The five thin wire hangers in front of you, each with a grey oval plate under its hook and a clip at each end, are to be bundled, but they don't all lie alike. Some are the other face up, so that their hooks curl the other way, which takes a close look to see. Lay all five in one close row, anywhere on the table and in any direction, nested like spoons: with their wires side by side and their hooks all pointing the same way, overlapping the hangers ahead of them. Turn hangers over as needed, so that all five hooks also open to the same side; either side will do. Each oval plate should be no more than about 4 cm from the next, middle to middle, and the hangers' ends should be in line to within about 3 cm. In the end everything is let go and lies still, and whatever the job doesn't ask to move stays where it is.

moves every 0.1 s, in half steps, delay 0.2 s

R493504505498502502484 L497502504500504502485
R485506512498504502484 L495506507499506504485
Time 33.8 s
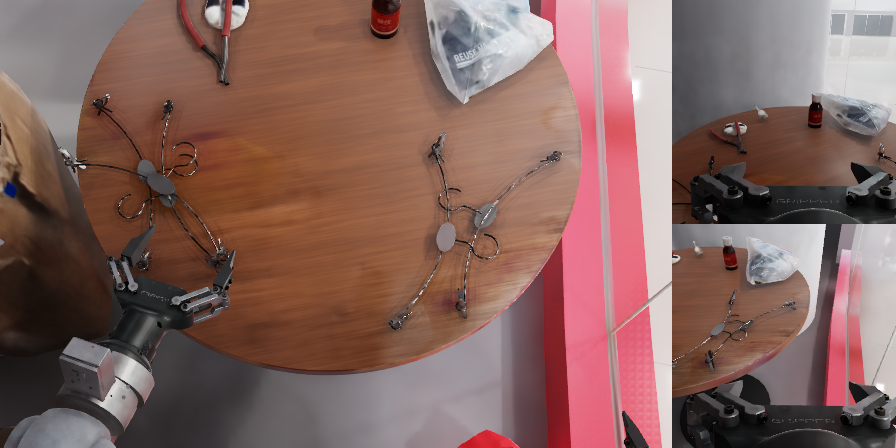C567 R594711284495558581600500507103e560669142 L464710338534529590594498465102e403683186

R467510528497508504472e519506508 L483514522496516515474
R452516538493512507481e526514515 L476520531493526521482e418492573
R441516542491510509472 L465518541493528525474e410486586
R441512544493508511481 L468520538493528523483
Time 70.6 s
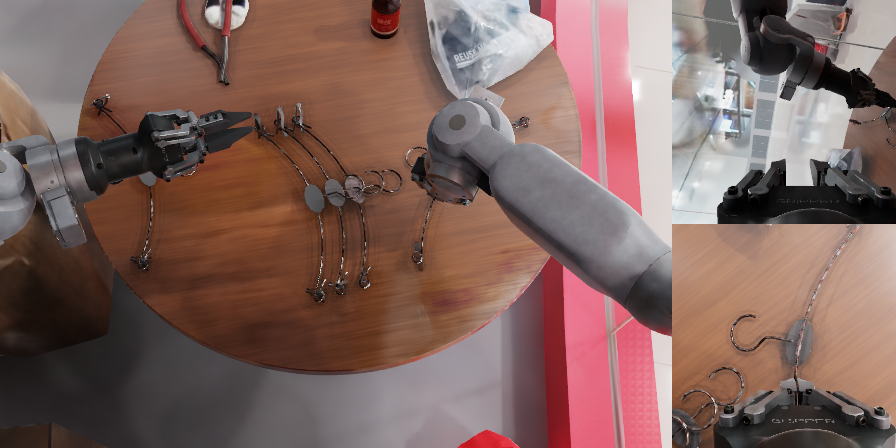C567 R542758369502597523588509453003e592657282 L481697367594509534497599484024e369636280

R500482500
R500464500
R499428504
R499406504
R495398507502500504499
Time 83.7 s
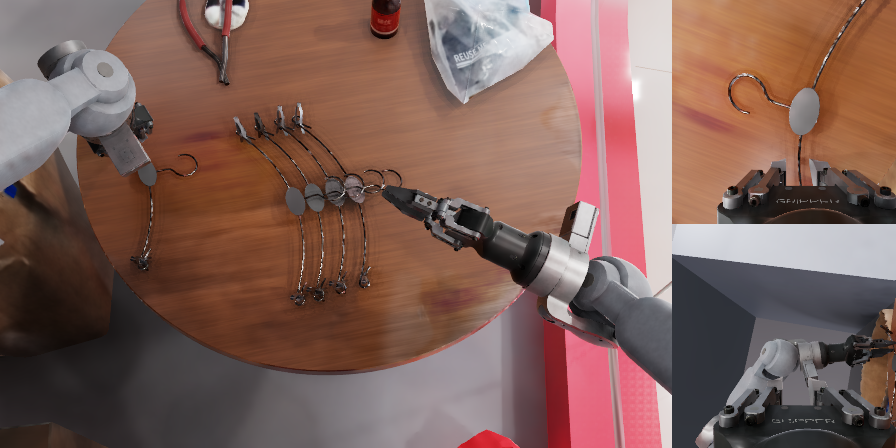C567 R520706347410481540489597521025e614666252 L429757394492594532414510450023e391643302

L500502498500500500485
hold
hold
hold
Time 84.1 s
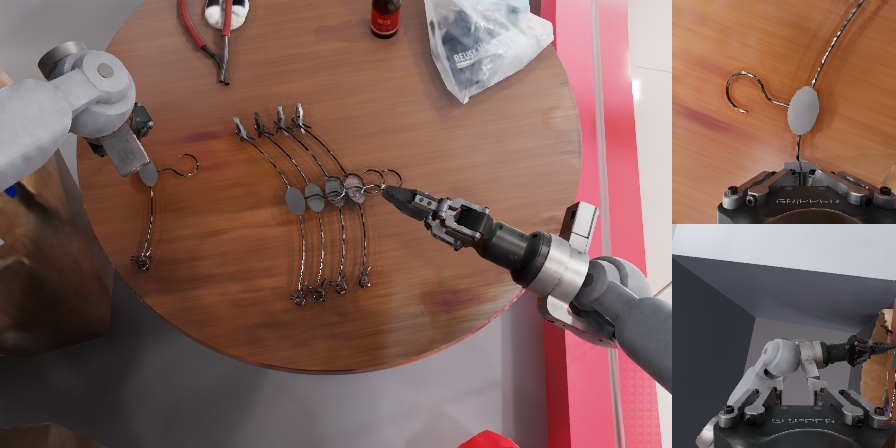C567 R520706347410481540489597521025e614666252 L429757394493594532414510450002e391642302

L500484498
L500466498
L502432502
L507410505
L513402504
L516408500
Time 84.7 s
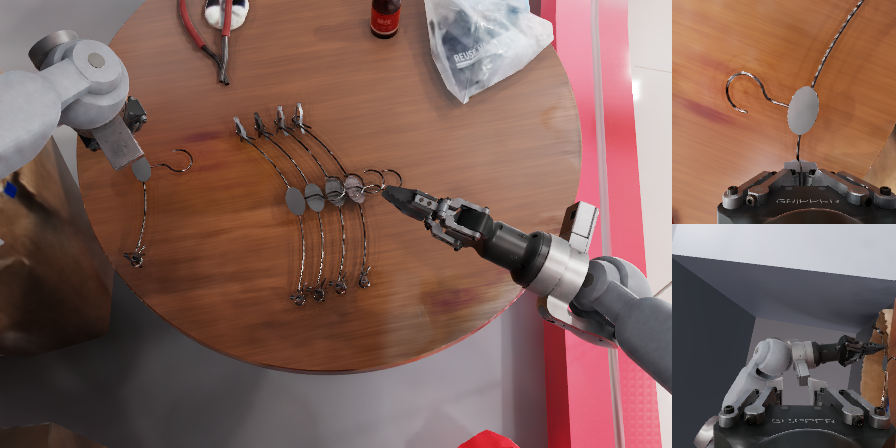C567 R520706347410481540489597521025e614666252 L427747394492595531414509450002e388639301

L547434488503502492498
L574456481504502485498
L606482465504502481498e495518493
L624490460505502477498e501528494
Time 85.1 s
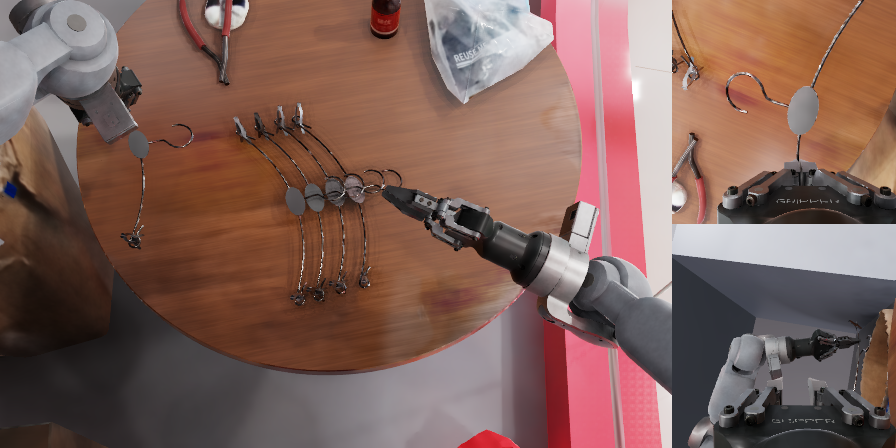C567 R520706347410481540489597521025e614666252 L435734392496594533415514450002e385635299

L635498451503502475498
L637496453505502475498
L632494455505504475498
L621498455503504477498
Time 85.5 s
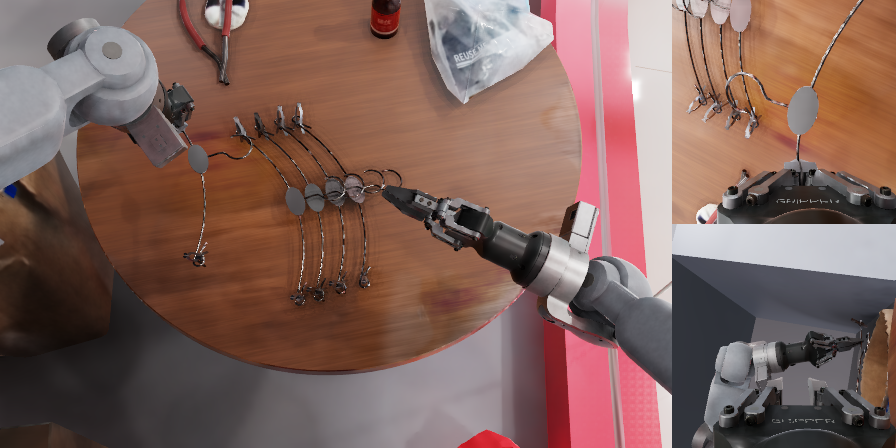C567 R520706347410481540489597521025e614666252 L459732384511592537419530450002e385639298

L585508469504502483498
L558518479503502490498e512532499
L521524489e508526497
L512520497
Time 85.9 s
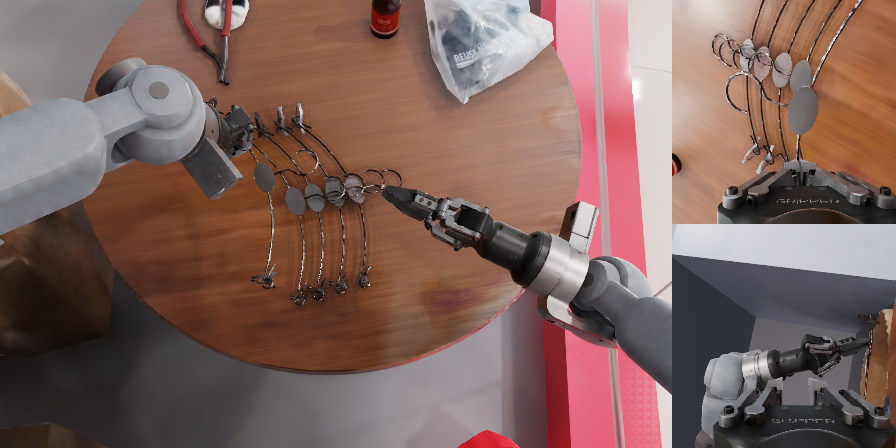C567 R520706347410481540489597521025e614666252 L477734378522589539422540452002e388643299

L500510504
L499504504
hold
hold
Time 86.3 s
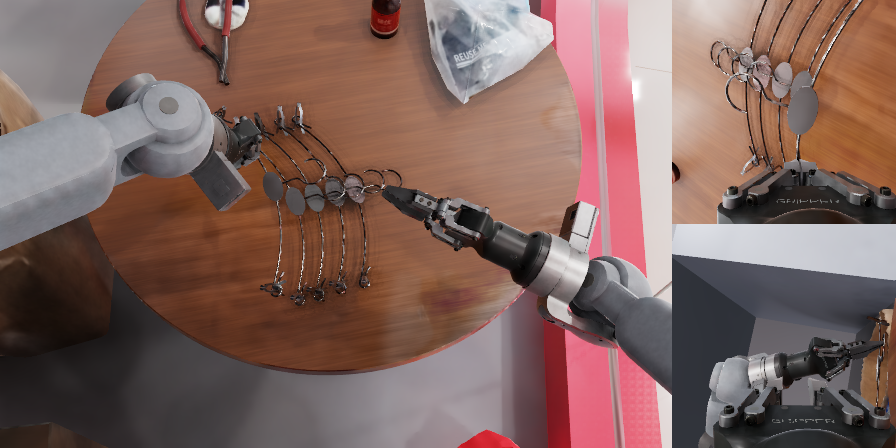C567 R520706347410481540489597521025e614666252 L478737377523589539422541452002e388646299

hold
L498520502
L498542500
L496564497
L494568499
L494558499
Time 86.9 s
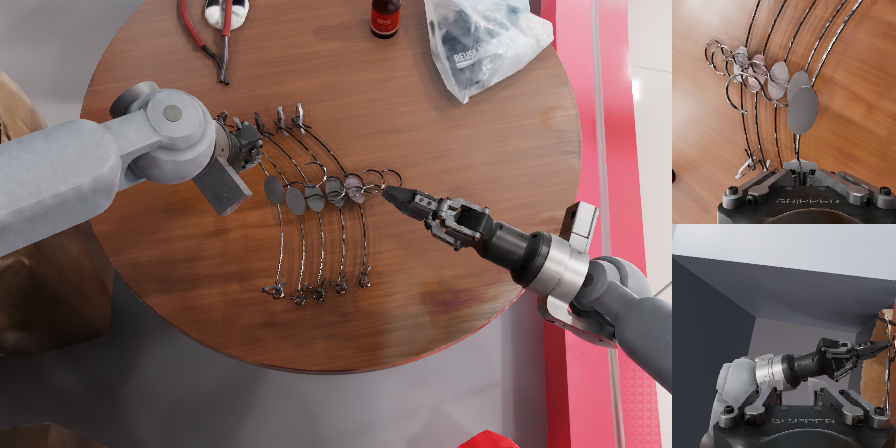C567 R520706347410481540489597521025e614666252 L479744377524589539422541453002e390648299

L494548499
L500528500
L500516500
L500506500500500502518
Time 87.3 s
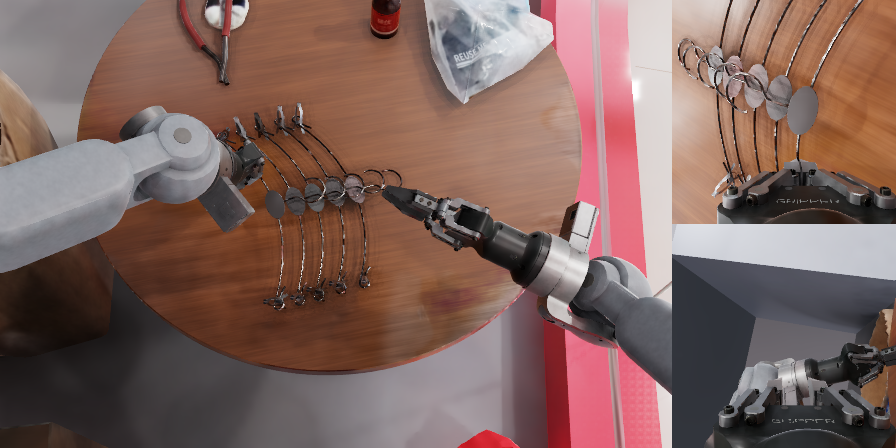C567 R520706347410481540489597521025e614666252 L478753377523589539422541452002e392651299

L498504500500500502518
L500502500500500500515
hold
hold
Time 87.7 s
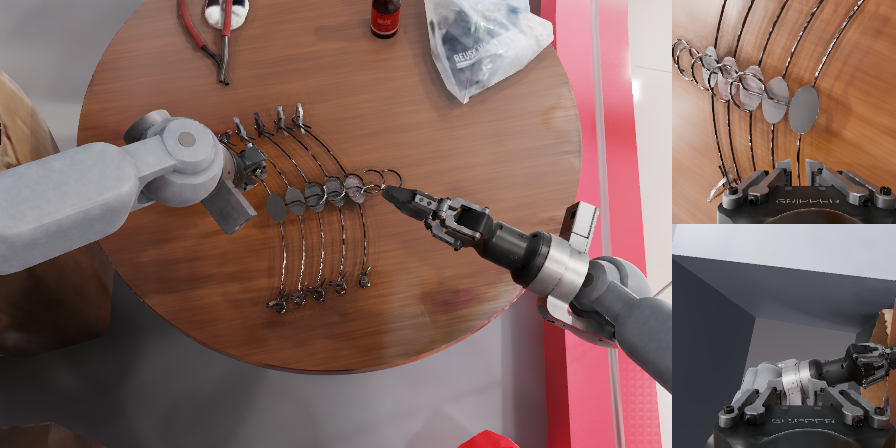C567 R520706347410481540489597521025e614666252 L478754377523589539422541453018e392652299

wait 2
L498484496
L495468493
L495438489
L498418486
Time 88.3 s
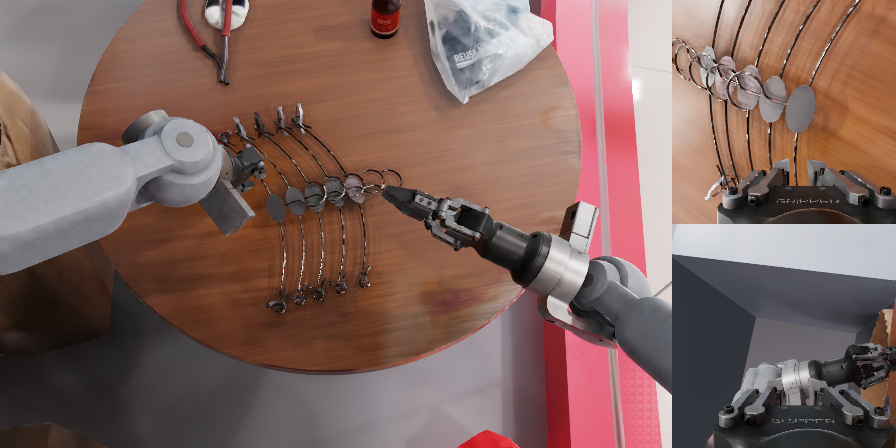C567 R520706347410481540489597521025e614666252 L477752376522590539422540452019e390650298

L501412488502500500518
L504416487502502500518
L507410491502502498535
L506402497502502498526
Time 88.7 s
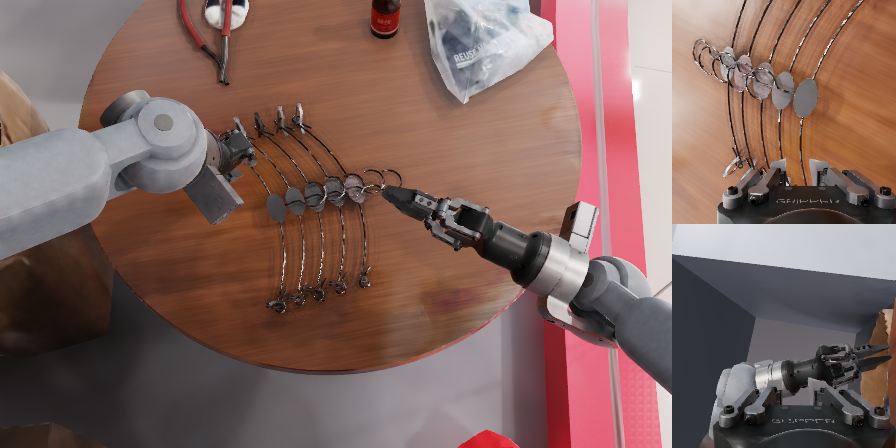C567 R520706347410481540489597521025e614666252 L475739374521590539422540452028e386645297

L508420501502502498517
L508444499e496496497
L503476496e498506496
L504490498
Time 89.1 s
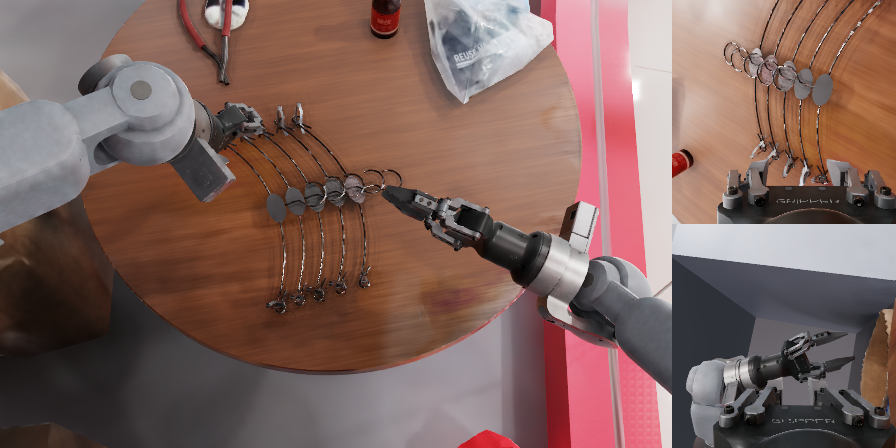C567 R520706347410481540489597521025e614666252 L475722374522589539422540452059e383640296

hold
hold
hold
hold
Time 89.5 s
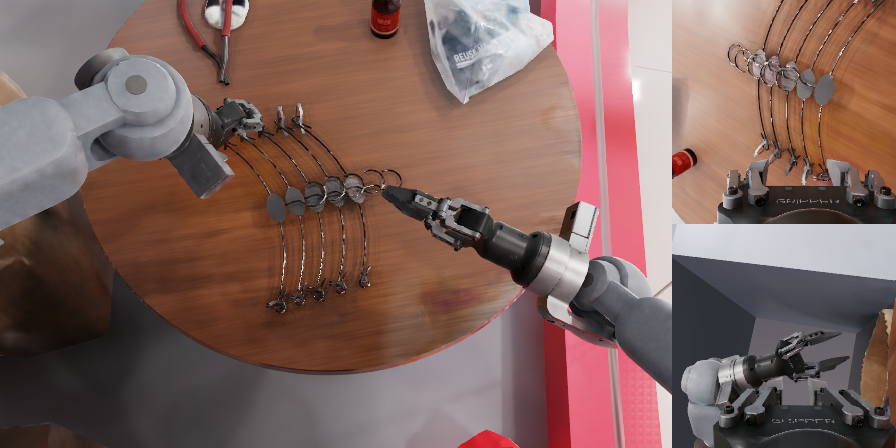C567 R520706347410481540489597521025e614666252 L476721374523589539422541452059e383641296

hold
hold
hold
hold
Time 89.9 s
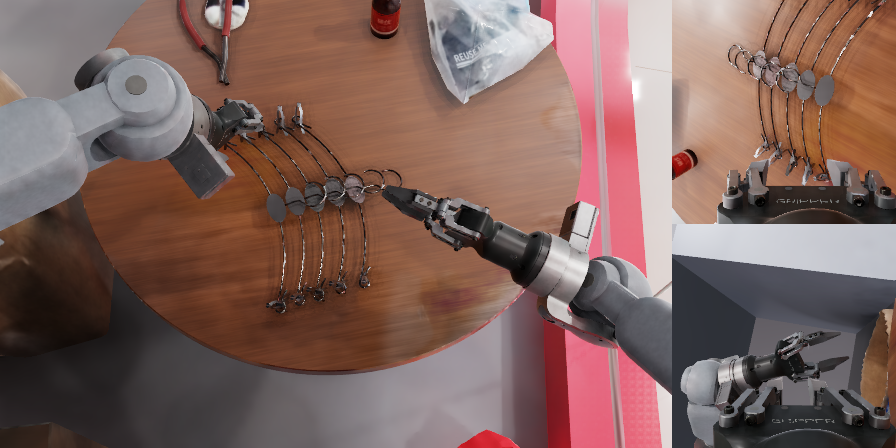C567 R520706347410481540489597521025e614666252 L476721373523589539422541453059e383641296

hold
hold
hold
hold
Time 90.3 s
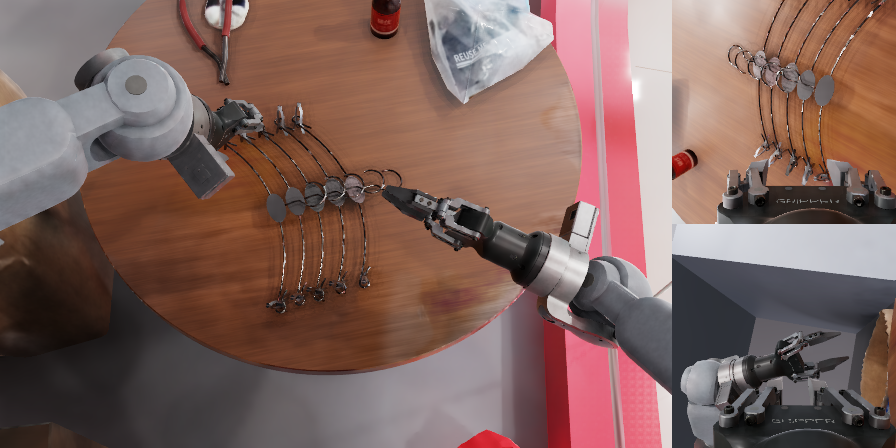C567 R520706347410481540489597521025e614666252 L476721373523589539422541453059e383641296

hold
hold
hold
hold
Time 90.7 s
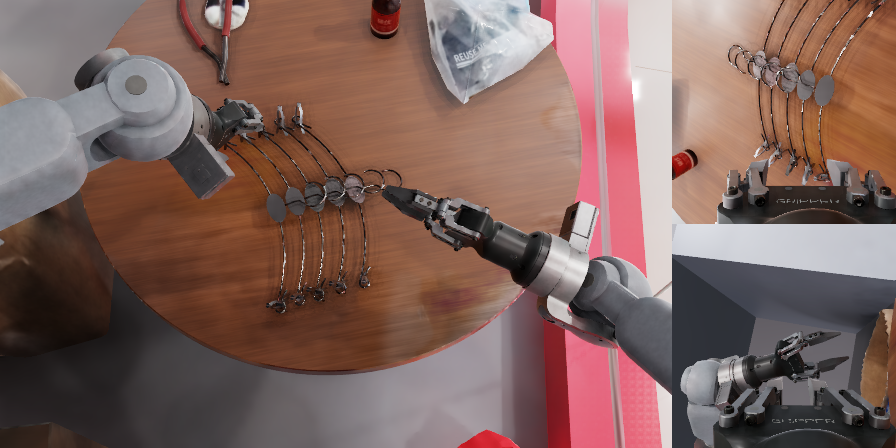C567 R520706347410481540489597521025e614666252 L476721373523589539422541453059e383641296

done
